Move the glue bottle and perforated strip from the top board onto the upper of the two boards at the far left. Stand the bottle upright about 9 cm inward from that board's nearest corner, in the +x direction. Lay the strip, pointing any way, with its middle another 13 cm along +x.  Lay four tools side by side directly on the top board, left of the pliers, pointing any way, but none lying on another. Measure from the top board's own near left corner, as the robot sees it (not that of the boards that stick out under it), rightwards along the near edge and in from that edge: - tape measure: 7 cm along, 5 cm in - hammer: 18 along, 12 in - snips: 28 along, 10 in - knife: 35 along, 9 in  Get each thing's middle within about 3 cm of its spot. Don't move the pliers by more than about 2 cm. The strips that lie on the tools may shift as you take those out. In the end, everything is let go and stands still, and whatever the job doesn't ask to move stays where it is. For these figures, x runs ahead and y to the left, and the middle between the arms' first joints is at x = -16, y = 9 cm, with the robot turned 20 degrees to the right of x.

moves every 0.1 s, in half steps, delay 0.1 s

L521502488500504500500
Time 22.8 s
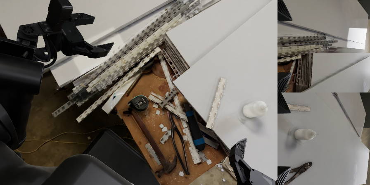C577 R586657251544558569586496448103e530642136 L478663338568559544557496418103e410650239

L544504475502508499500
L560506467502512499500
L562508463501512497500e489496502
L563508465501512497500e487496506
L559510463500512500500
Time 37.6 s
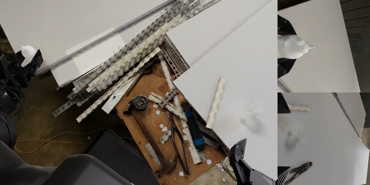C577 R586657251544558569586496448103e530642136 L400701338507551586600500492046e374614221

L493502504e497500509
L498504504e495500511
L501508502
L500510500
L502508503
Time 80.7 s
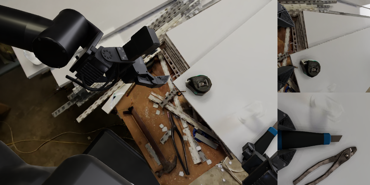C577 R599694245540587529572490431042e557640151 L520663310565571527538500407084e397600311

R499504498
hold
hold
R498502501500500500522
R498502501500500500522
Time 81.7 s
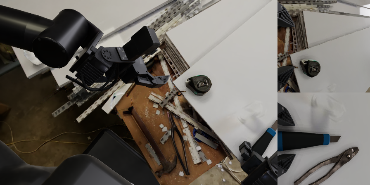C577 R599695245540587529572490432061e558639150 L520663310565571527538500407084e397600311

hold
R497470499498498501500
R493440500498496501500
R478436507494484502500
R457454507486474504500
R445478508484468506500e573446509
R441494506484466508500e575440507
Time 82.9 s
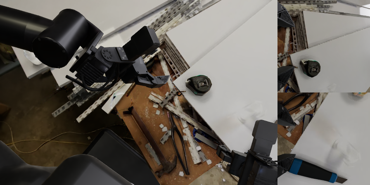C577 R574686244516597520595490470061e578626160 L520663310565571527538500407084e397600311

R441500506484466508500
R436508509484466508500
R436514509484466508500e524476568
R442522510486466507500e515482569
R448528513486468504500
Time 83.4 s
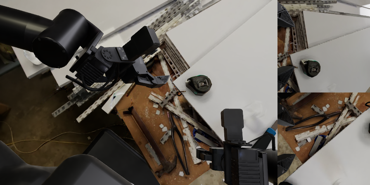C577 R558688245504600508600496500061e584622174 L520663310565571527538500407084e397600311

R450542515489474505500
R455550516493478504500
R464556515495484503500e485512542
R466562513497488502500e486510536
R481560518499490498500
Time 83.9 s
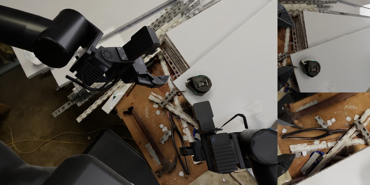C577 R547701248500600501598500519061e581625187 L520663310565571527538500407084e397600311

R477560516498490501500
R480538506498496504500
R483530507499496503496e498498511
R489536509e503492515
R491532511502494499500
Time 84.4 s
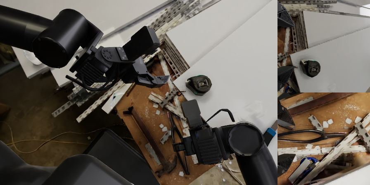C577 R544713251499600500597500524060e576629192 L520663310565571527538500407084e397600311

R490522507
R489518502
R492520503498496501500e512482518
R491518504e517474522
R504512507
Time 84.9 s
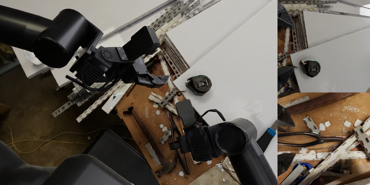C577 R541719253498600500596502526058e576629194 L520663310565571527538500407084e397600311

R502512503
R495512503
R495514503500496500500e509480518
R494512502e513476520
R507502503
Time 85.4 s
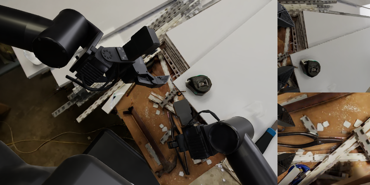C577 R540722254499600500596501528058e577626197 L520663310565571527538500407084e397600311

hold
hold
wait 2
R496518498
R493532497
R491536494498498501500
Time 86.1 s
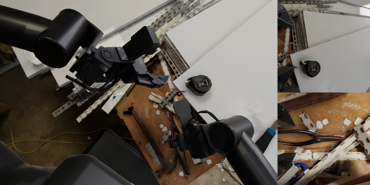C577 R541724255500600501596500528058e578625199 L520663310565571527538500407084e397601311

R492524496
R495518496
R498520497e501494509
R498520497e502492511
R502514499
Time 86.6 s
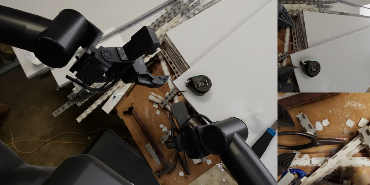C577 R540731254499600500596501529058e577626200 L520663310565571527538500407084e397601311

R501514502
R500514500
R499514498
R496510498500498500467
R496504498500498500467
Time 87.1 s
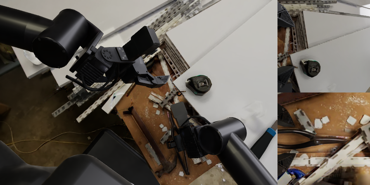C577 R540734254499600500596501529055e576626201 L520663310565571527538500407084e397601311

R497502499500498500475
R499500498500500500479
R499500498499500498479
R497500499499500498479
hold
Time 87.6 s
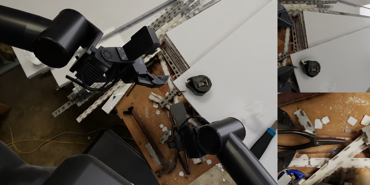C577 R540734254500600500596500530047e576626201 L520663310565571527538500407084e397601311

hold
hold
hold
hold
R507482488
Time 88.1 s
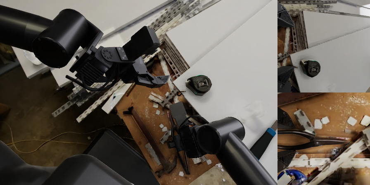C577 R540734254500600500596500530047e576626201 L520663310565571527538500407084e397601311

R513464477
R522450478
R522440485
R520416491504504499490
R520394494504506499490
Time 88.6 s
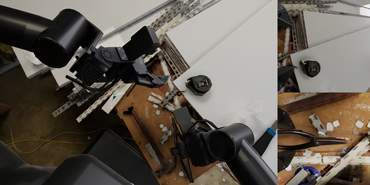C577 R542723247499600498596501529047e581622195 L520663310565571527538500407084e397601311

R522382497503506498490
R522380497503506498490
R529384500505510497490
R536386503505514497490
R549416515504524495490
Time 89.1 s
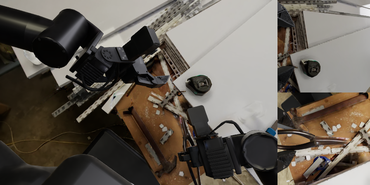C577 R545695243498600498598502522047e589611189 L520663310565571527538500407084e397601311

R562446528503534493490
R569474531501538494490
R571490534502540496490
R571496537502540496490
R568496536501540494490e506480498
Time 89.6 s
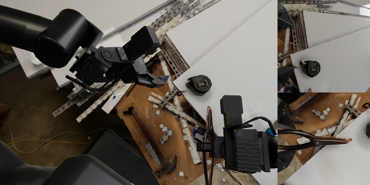C577 R559686249500600499600500492047e593602185 L520663310565571527538500407084e397601311

R568496536501540494490e507480503
R569496535501540494490
R568498536501540497490
R568498536501540497490
R569496538502540496490
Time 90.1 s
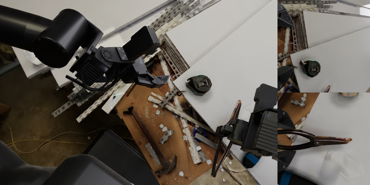C577 R574687257502600498591497458047e594600186 L520663310565571527538500407084e397601311

R568494536501540494490
R565498536501538494490
R557502534502532496490
R541500525502524499490
R528508517502516499490e500490514
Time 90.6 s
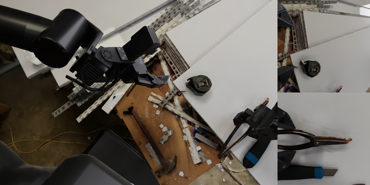C577 R588688265504600497573495432047e593600189 L520663310565571527538500407084e397601311

R522516514501512497490e500492514
R521516510499510496490
R517512510501508497490
R514510507502506499490
R511506505
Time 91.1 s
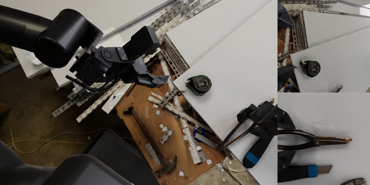C577 R592692267504600497566495425047e593600191 L520663310565571527538500407084e397601311

R508506504
R505510504
R504512502
R506510501
R504504502
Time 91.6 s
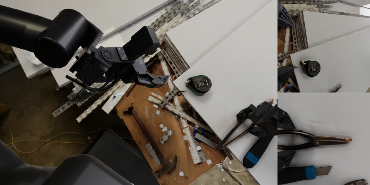C577 R593695267504600497565495425047e592601192 L520663310565571527538500407084e397601311

R506498501
R505496504
R505496504
R505496504
R505496504
R504496502
R504498502
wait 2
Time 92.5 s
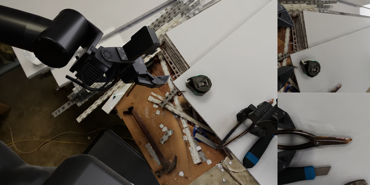C577 R593695267504600497565495424047e592602192 L520663310565571527538500407084e397601311

hold
R500500500500502500514
R500500500500502500510
R499500498500500500508
hold
hold
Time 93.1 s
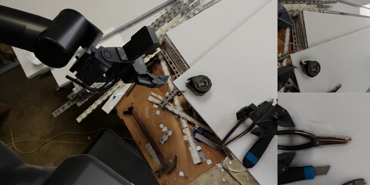C577 R593695268504600497565495424055e592601192 L520663310565571527538500407084e397601311

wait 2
R496472498
R493442497498496501500
R473438499500486500500
R452452494500478500500
R433480487498472501500
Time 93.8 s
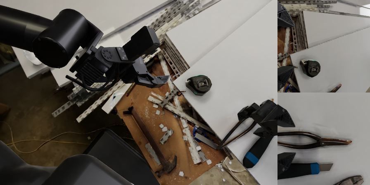C577 R589686266504600496569494428055e594598191 L520663310565571527538500407084e397601311

R434496484497470502500
R430504482497470502500
R428504483497470502500e501488512
R427506481497468502500e500486517
R430502482496468501500
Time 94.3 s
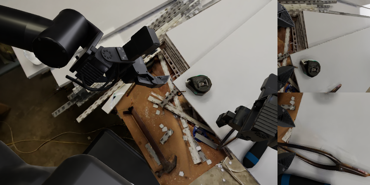C577 R572685262504600495585494448055e594597191 L520663310565571527538500407084e397601311

R430502482496470501500
R428502483497470502500
R430508482497468502500
R430512482497468502500e492494534
R428520483495468503500e489494541
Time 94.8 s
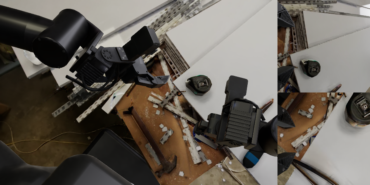C577 R555686258504600493596495473055e592598197 L520663310565571527538500407084e397601311

R435520486496466501500
R438530486496466501500
R435536486497466502500
R439546485495468503500
R443550487495468503500e469520550
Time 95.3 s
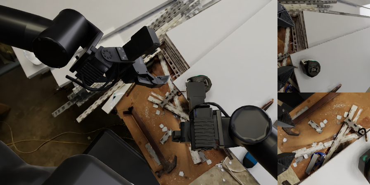C577 R540692255505600492600495499055e589599206 L520663310565571527538500407084e397601311

R447554490494470502500e465524548
R453554491496470501500
R453558491495470503500
R453556488494472502500
R471534493496484501500
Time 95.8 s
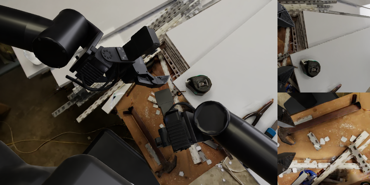C577 R527706254506599490596497529055e579607218 L520663310565571527538500407084e397601311

R474530493497486502500
R476534497498484501500
R470532491496482501500
R478524493496488501500e476528507
R485520496498492501500e481528501
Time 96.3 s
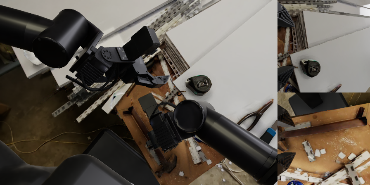C577 R521713253507599489591499541055e573611223 L520663310565571527538500407084e397601311

R483518497498492501500
R483514497498492501500
R489514498498494501500
R491514494498494501500
R489512495498494501500
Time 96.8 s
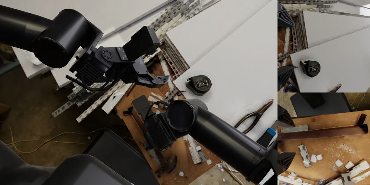C577 R518717253507599489588499548056e569615224 L520663310565571527538500407084e397601311

R489512495498494501500
R493510497
R497506495e492512498
R498502497
hold
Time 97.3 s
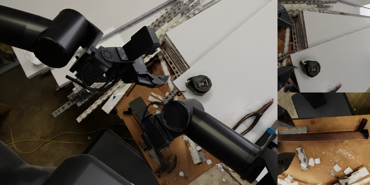C577 R516719252507599489586500551056e567617225 L520663310565571527538500407084e397601311

hold
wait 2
R498518494499498498494
R496534491499498498494
R495526489498500501495
R496524491
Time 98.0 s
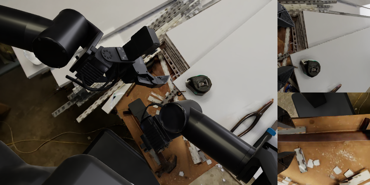C577 R516723251508599488586500551051e565619224 L520663310565571527538500407084e397601311

R499526496
R498526494
R498518497
R499514498
R501514497
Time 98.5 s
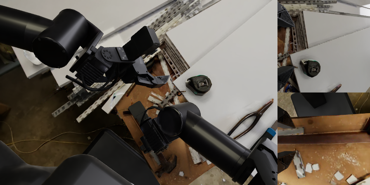C577 R516728250507599488586500551050e564622223 L520663310565571527538500407084e397601311

R501516497
R501516497e490516492
R499516498e490516492
R496512498
R500504500500500500460
